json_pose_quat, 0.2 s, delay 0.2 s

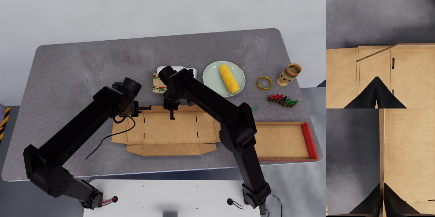R 370 7 63, 0 27 -96, -100 3 1, 3. L 326 149 125, 27 -1 -96, -3 -100 0, 0. Camera 0 -14 878, 41 4 -91, -2 -100 -5
{"right": {"position": [0.370, 0.007, 0.063], "rotation": [0.095, -0.690, 0.711, 0.098], "gripper": 0.003}, "left": {"position": [0.326, 0.149, 0.125], "rotation": [0.004, 0.990, -0.012, 0.137], "gripper": 0.000}}

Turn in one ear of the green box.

{"right": {"position": [0.391, -0.009, 0.065], "rotation": [0.097, -0.689, 0.712, 0.091], "gripper": 0.000}, "left": {"position": [0.327, 0.149, 0.124], "rotation": [0.004, 0.990, -0.012, 0.138]}}
